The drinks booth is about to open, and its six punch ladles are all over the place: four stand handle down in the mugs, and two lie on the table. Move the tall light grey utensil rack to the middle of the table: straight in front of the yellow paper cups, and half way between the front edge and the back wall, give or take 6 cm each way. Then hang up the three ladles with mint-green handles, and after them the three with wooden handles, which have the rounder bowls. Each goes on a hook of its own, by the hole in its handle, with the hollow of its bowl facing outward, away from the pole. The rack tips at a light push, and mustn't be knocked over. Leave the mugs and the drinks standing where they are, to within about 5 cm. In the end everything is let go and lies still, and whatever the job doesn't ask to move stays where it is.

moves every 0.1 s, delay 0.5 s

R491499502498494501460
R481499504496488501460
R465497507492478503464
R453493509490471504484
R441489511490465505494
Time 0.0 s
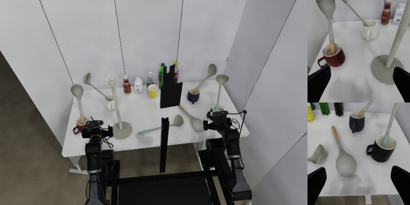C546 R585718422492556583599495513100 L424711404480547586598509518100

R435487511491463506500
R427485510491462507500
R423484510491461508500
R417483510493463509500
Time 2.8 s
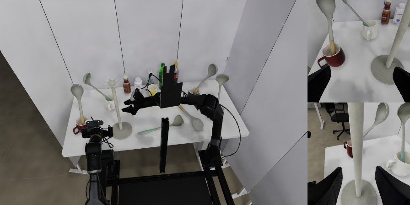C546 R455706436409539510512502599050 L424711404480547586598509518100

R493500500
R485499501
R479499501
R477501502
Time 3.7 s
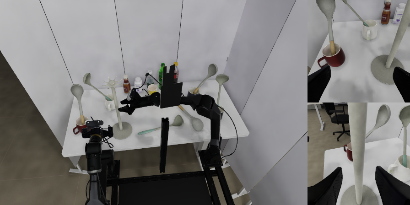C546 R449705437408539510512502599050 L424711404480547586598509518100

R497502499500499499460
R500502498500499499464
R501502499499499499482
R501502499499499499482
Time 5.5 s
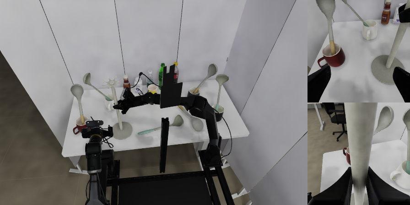C546 R442705437409540509511502599018 L424711404480547586598509518100

R552478543504503505490
R552479542504503505490
R552479540504502505490
R551478539504502505490
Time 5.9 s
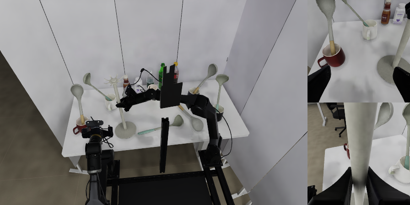C546 R448705441411544506509505599018 L424711404480547586598509518100

R551478538504502505490
R551479538504502505490
R551480537504501505490
R550481537504501505490
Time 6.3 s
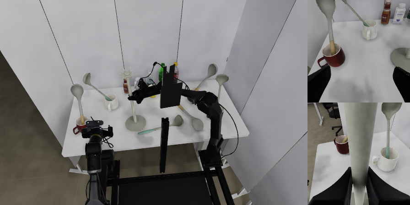C546 R464704456411544508511505599018 L424711404480547586598509518100

R549481535504501505490
R539487529504501504490
R530494524504501504490
R516500515503501504490
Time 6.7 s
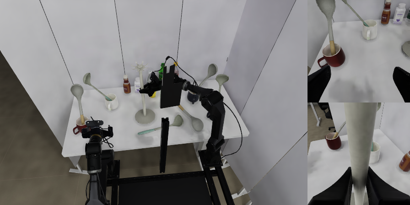C546 R480703470410543510513505599018 L424711404480547586598509518100

R505503507503500504490
R499502502502500504490
R498502500502500503490
hold
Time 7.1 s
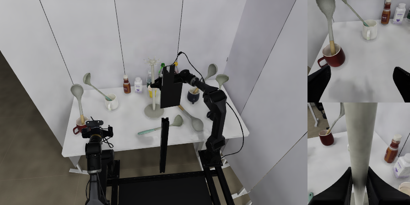C546 R495703482410542511514504599018 L424711404480547586598509518100

hold
hold
hold
R500500502
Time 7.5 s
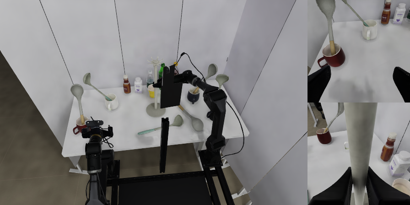C546 R498705485409540511514503599018 L424711404480547586598509518100

R500500502
R501500502
hold
hold
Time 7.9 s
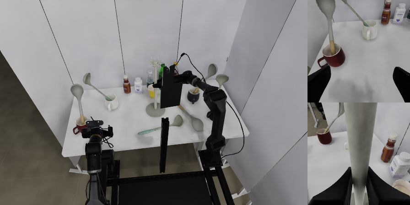C546 R498705484409539511513502599018 L424711404480547586598509518100

hold
R500500500500500500532
R500500500500500500532
R500500500500500500526
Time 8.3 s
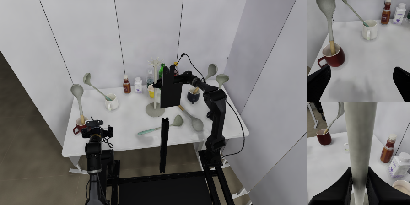C546 R498705485409539512514502599018 L424711404480547586598509518100

R500500500501500500506
hold
hold
hold
hold
